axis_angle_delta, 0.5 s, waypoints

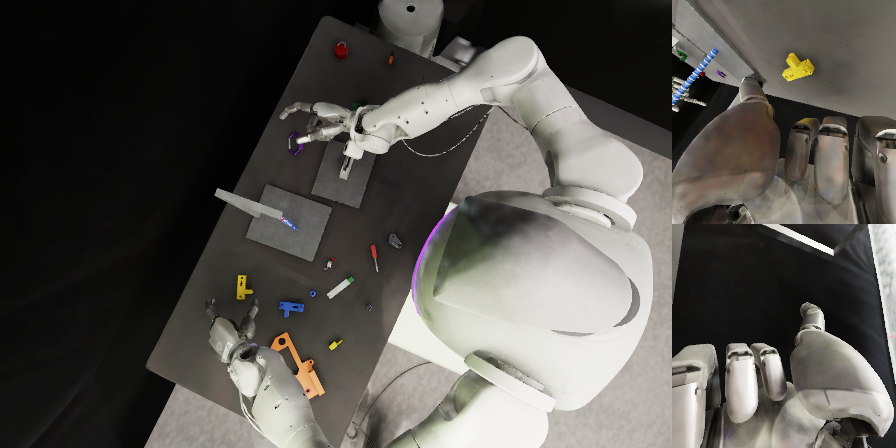R 581 -131 186, 55 84 3, -71 44 54, 93, tips -67 -32 200, -70 -143 201, -29 -70 100, -9 -76 95, 8 -85 85. L 534 342 78, 22 -45 -86, 89 45 0, 99, tips -60 42 195, -63 159 194, -23 78 97, -4 79 90, 17 85 83. Camera 347 107 1089, 4 -9 -100, -90 -44 0

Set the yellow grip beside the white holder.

left position: 0.5 -1.0 -1.7; rotation: -0.44 0.02 -0.90 0.1; gripper: 6.9; thumb: 0.6 1.7 0.2; index: 0.9 -2.0 0.4
